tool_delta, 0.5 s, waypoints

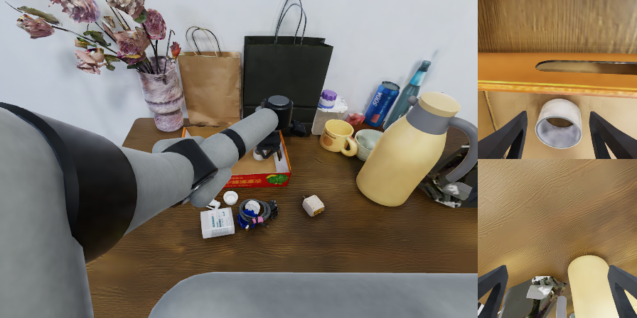R 400 290 187, 0 100 0, -86 0 50, 89. L 88 520 555, 1 99 12, 4 12 -99, 55. Base. Camera 554, 1 71 70, 100 -1 0

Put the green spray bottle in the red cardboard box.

R500500500 L505519426502504514501 B500500500
